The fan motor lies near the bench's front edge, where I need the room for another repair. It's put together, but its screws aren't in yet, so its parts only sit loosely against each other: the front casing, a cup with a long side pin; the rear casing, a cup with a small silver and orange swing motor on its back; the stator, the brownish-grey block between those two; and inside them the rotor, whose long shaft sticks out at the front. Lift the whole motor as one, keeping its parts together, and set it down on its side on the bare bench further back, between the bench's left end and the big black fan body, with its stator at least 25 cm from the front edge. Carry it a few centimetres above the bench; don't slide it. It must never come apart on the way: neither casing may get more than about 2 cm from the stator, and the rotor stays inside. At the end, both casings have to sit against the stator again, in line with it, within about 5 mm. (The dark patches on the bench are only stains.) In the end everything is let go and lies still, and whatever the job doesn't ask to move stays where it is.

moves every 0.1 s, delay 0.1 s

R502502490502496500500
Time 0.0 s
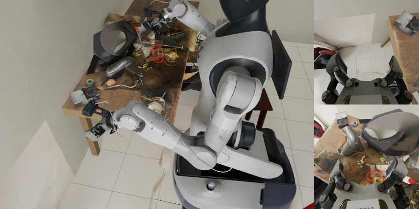C546 R476692588421558480476500597126e593691578 L426711422422558524529500596126e545703383

R503504480505491500500
R505506470507486499500
R506507465509484499500e508487508
R506507465510483499494e508484510
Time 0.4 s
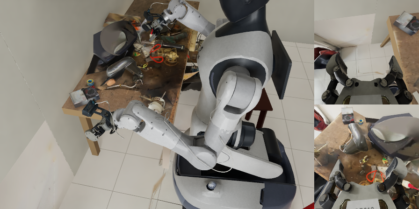C546 R478693580424559474462492592126e594690578 L426711422422558524529500596126e545703383

R506509466510482498494
R506508467509482498494
R505506468509483498500
R505505470509483499500
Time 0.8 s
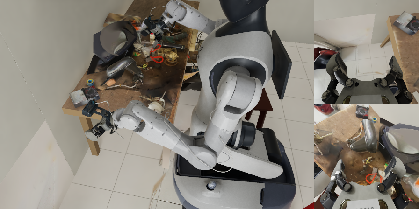C546 R480696567433565465441482578120e595684582 L426711422422558524529500596126e545703383

R505505470510482499500
R505506472510483499500e495476513
R504505472510483499500e494472514
R506507473510482499495
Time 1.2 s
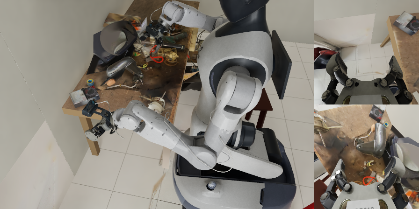C546 R482697555443571458424473559119e593677586 L426711422422558524529500596126e545703383

R505506473509482499495
R505505473509483499495e486470511
R505505474510483499500e483479508
R506506475511482498500
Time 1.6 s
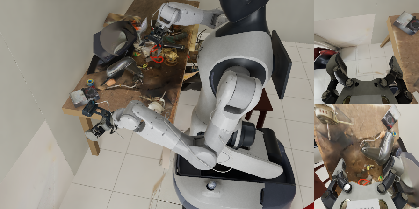C546 R484700544454577455412468534114e588668590 L426711422422558524529500596126e545703383

R504505474510482499500
R502503472508482500500
R505505476510483500500
R506507474512480499495e475455504
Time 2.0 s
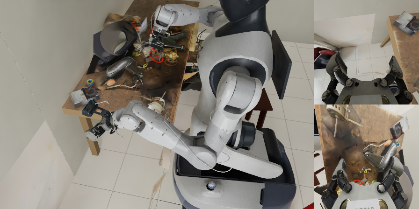C546 R485702535465583456407466511113e580662591 L426711422422558524529500596126e545703383

R507509471513478499495e468442501
R508511470515475499495e463435497
R510512470518473498500e458431493
R511514473520472498500e454428487
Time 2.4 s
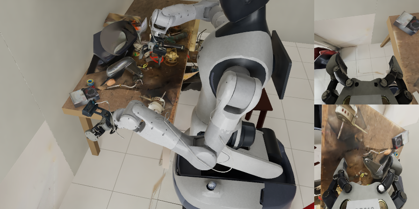C546 R486704524473585455407465491108e571652591 L426711422422558524529500596126e545703383

R511515477521472498500e454429481
R510516481521474499500e455436476
R507514484518479499500e461452474
R505512480512482499494
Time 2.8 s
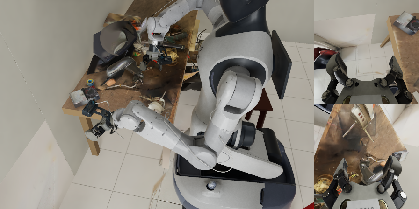C546 R490709513487594469416473454107e555632585 L426711422422558524529500596126e545703383

R504511476510483499494
R506512474510483499495e466478468
R505513474510483499500
R504514475510483499500
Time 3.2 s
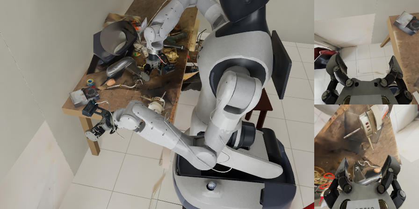C546 R492713503494598481430482431101e542623573 L426711422422558524529500596126e545703383

R505514473509483499500
R504509483505490499500e482484469
R503508486505492499495e486485471
R500508488506491500495
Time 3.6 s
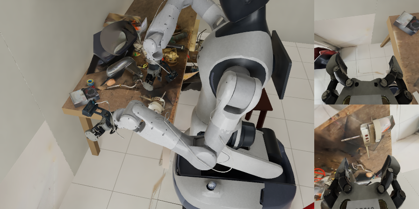C546 R494718494498599490444490418100e532618560 L426711422422558524529500596126e545703383

R502508485505491500500
R502507487504493499500e491488472
R501504491502496500500e496483474
R499503496503497501500
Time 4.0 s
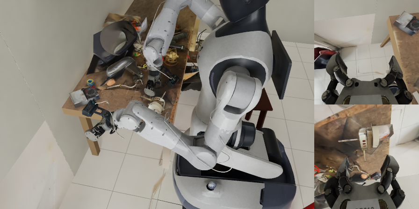C546 R495721489500600495454496412096e527615550 L426711422422558524529500596126e545703383

R500503496502497500500
R501503494502497499500e498489479
R501503494502497500500e500485475
R499503497503497501500
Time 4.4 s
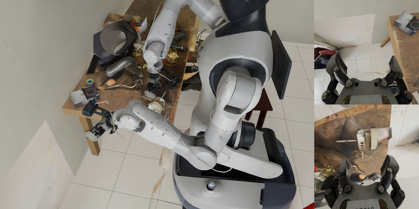C546 R495722486500600498457498410096e526611543 L426711422422558524529500596126e545703383

R500503496502497500500
R500502496e502489479
R501501498e503488482
R498499503
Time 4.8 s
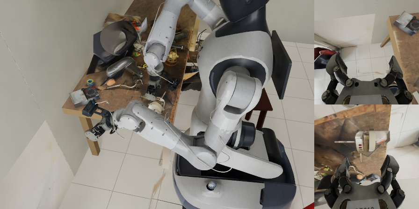C546 R495723484500600499460499408096e526608536 L426711422422558524529500596126e545703383

hold
hold
hold
R501508500
R502516499
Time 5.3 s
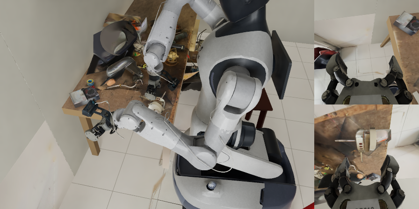C546 R495723485499600500460500408096e527607534 L426711422422558524529500596126e545703383

R504524499500499499500e493506484
R503525499e493506482
R502522502
R501514502
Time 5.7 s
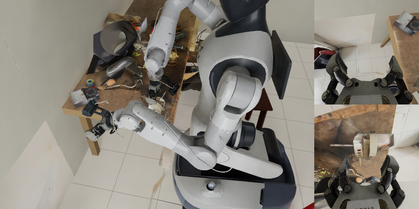C546 R496731484500600500461500408096e524609529 L426711422422558524529500596126e545703383

R501511500
R500511500e497504491
R501512500e497503490
R500509501
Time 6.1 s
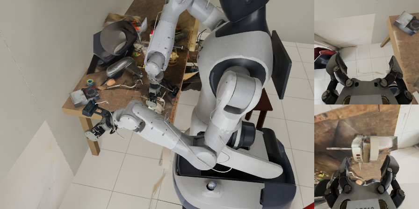C546 R496736484500600500461500408096e523611527 L426711422422558524529500596126e545703383

R500508501
R500507500
R500508500
R500508500
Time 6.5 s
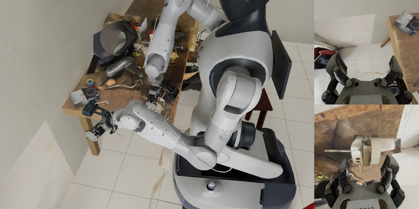C546 R496739484500600500461500408096e522613526 L426711422422558524529500596126e545703383

R500505501
R500502500
hold
hold
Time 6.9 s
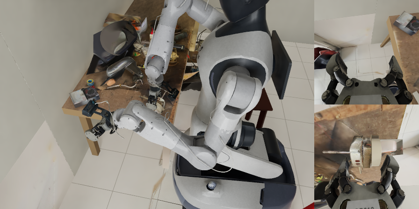C546 R496741484500600500461500408096e521614525 L426711422422558524529500596126e545703383

hold
R500501499500499500488
R500500499500499500488
R501500499500500500460
R500500499500500500460
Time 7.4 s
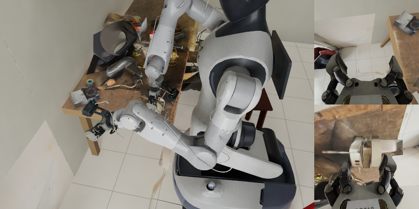C546 R496741484500600500462500408080e521614525 L426711422422558524529500596126e545703383

R500500499500500500460
R501500499500500500460
R501500499500500500460
R500500499500500500460
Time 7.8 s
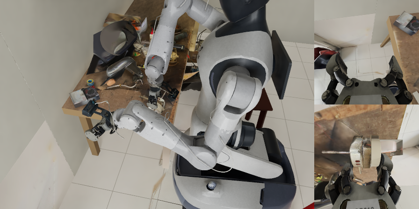C546 R496741484500600500461500408070e521614525 L426711422422558524529500596126e545703383

R500494499
R500488499
R499479499
R496473498
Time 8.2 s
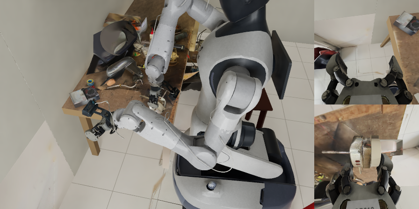C546 R497739485501600501462501408070e522612525 L426711422422558524529500596126e545703383

R497476498
R497481498
R497489499e506490496
R497494499e504493495
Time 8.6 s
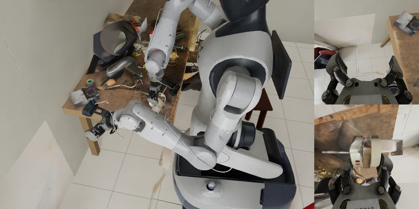C546 R497731484501600500461501408070e525608527 L426711422422558524529500596126e545703383

R497497500
R497498501
R497498500
R497498500
R498498500
R498499500
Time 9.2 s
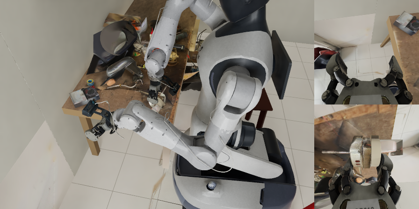C546 R497731484500600500462500408070e526606525 L426711422422558524529500596126e545703383

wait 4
R492500503500501500490
R484500505500503500490
R472500510501507500490
R467500512500509500490
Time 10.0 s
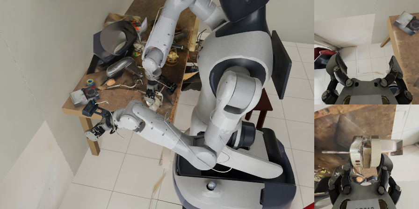C546 R492730485500600500458500409070e525607526 L426711422422558524529500596126e545703383

R468501511500508501490
R469501511500509500490e495508493
R468501511500510500490e494509490
R463500514501510501490
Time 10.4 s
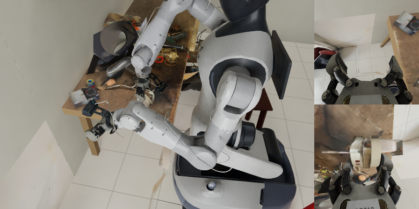C546 R479730489500600499447500415070e523611525 L426711422422558524529500596126e545703383

R476500510501507500490
R477501508501507500490
R472501509500508499490
R463500512500510501490
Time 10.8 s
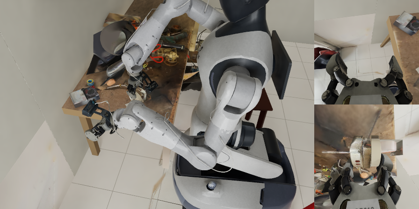C546 R468730493501600500438500422070e520615523 L426711422422558524529500596126e545703383

R474500509501507501490e495511488
R479506507500504500490e494514486
R478510507500503500490
R474510511501504501490
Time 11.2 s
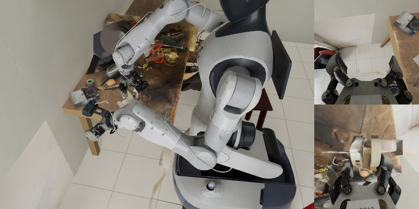C546 R458731496501600499431500427070e518622520 L426711422422558524529500596126e545703383

R481508508501503500490
R490511502
R496512501
R499511500
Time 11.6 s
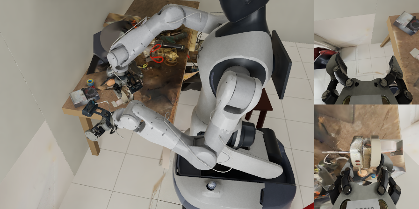C546 R451735499500600500429500430070e515629519 L426711422422558524529500596126e545703383

R498509500
R498507500e499504492
R499504500e500501492
R499504501
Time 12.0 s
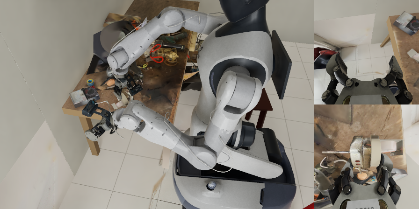C546 R451739499500600500429500430070e515632518 L426711422422558524529500596126e545703383

R498505501
R499506500
R500504500
R499502500
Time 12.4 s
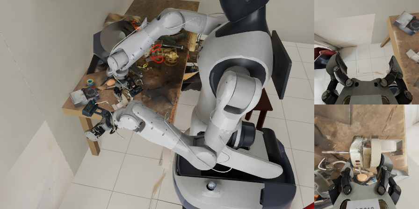C546 R451741499500600500429500430070e514633517 L426711422422558524529500596126e545703383

hold
hold
hold
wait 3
R501501500500500500504
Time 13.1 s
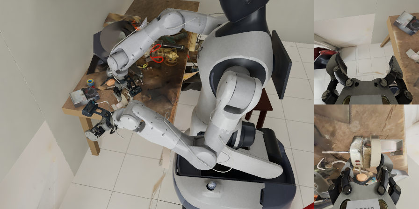C546 R451741499500600500429500430070e514634517 L426711422422558524529500596126e545703383

hold
R501501500500500500508
hold
R501501500500500500514
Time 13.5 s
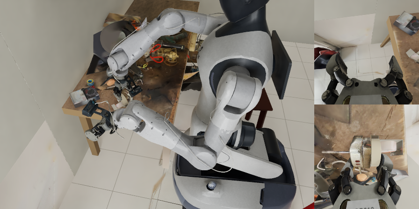C546 R451741499500600500429500430070e514634517 L426711422422558524529500596126e545703383

hold
R501500499500500499521
R501499499500500500513
R500490500500500500507
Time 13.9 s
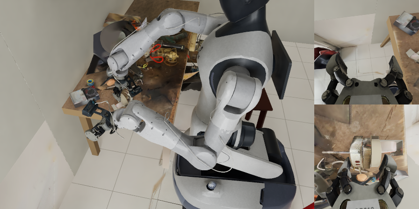C546 R451741499500600500429500430090e514633517 L426711422422558524529500596126e545703383

R501479500
R499462501
R499452500
R498458500
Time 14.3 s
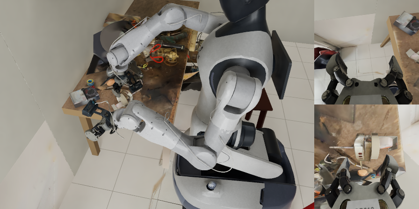C546 R451731499500600500429500430094e516627517 L426711422422558524529500596126e545703383

R498469500
R500485500
R500494499
hold
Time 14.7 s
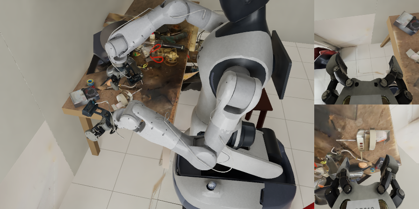C546 R451721499500600500429500430094e518620517 L426711422422558524529500596126e545703383

hold
hold
hold
hold
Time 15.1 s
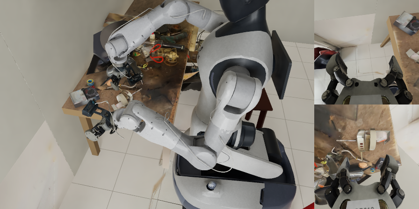C546 R451721499500600500429500430094e518620517 L426711422422558524529500596126e545703383

hold
hold
hold
hold
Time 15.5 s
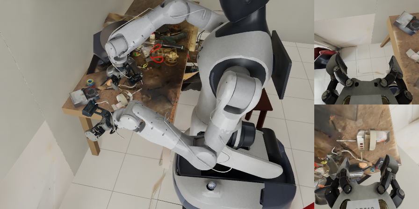C546 R451721499500600500429500430094e518620517 L426711422422558524529500596126e545703383

hold
hold
hold
hold
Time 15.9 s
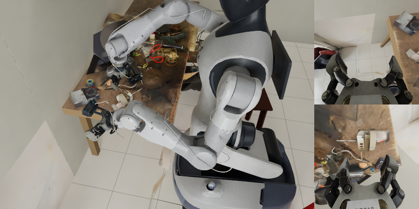C546 R451721499500600500429500430094e518620517 L426711422422558524529500596126e545703383

done
